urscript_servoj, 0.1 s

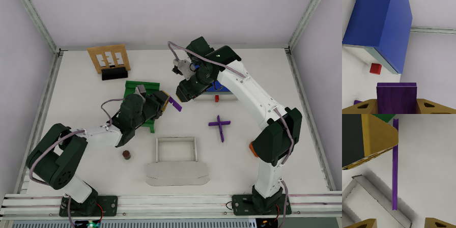R joints 33 108 111 -74 -15 -3, 329 -40 216, 13 40 -91, 65 -73 -23, 29. L joints -34 92 39 36 10 -86, 357 28 149, 68 -67 -28, 19 -21 96, 23. Camera -168 6 954, 50 0 -87, -1 -100 -1
servoj([0.5701, 1.8814, 1.9421, -1.2888, -0.2702, -0.0603]) # right
rq_move(175) # right
servoj([-0.6002, 1.5989, 0.6808, 0.6255, 0.1693, -1.5072]) # left
rq_move(192) # left

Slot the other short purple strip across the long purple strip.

servoj([0.6055, 1.8626, 1.9016, -1.1944, -0.2424, -0.0193]) # right
rq_move(174) # right
servoj([-0.6137, 1.5672, 0.6790, 0.6702, 0.1510, -1.5267]) # left
rq_move(205) # left
